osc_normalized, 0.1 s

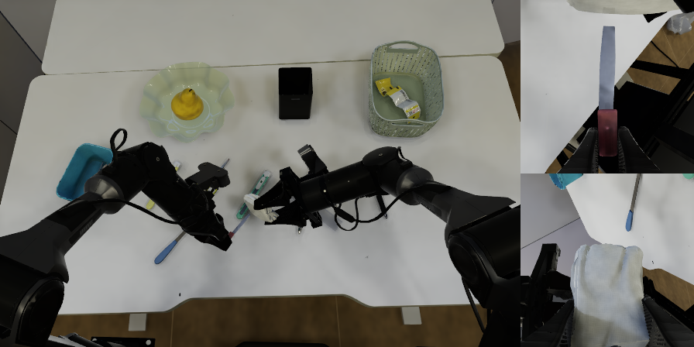R 265 34 148, -20 90 -39, -34 -43 -83, 37. L 209 113 136, -30 -47 -83, -50 -66 56, 10. Camera 8 1 887, 41 6 -91, 4 -100 -5

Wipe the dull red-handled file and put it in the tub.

[-0.040, -0.014, -0.049, -0.002, 0.002, 0.012, 1.00, 0.000, 0.000, 0.000, 0.000, 0.000, 0.000, 1.00]
